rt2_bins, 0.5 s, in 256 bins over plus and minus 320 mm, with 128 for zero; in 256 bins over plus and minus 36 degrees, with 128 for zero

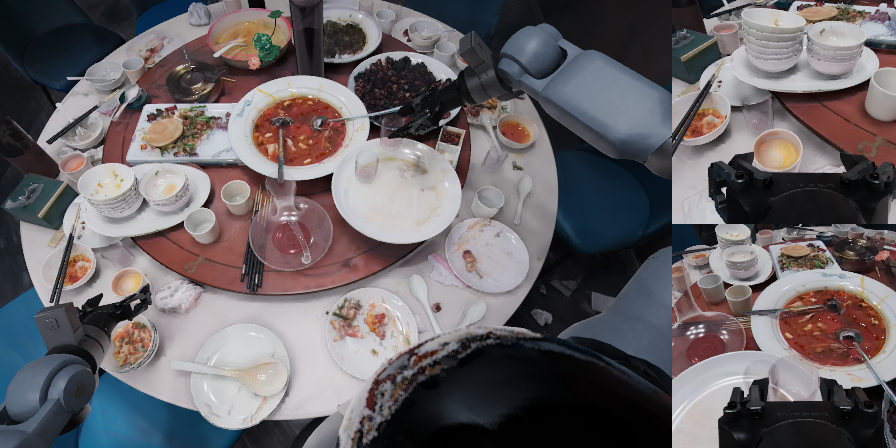R 582 -326 263, 41 58 -70, 81 -58 -1, 54. L 530 336 122, 73 -15 -66, -21 -98 0, 94. Camera 91 48 886, 45 -21 -87, -43 -90 0

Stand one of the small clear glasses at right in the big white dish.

0 128 128 128 128 128 128 163 125 134 124 128 128 133 21
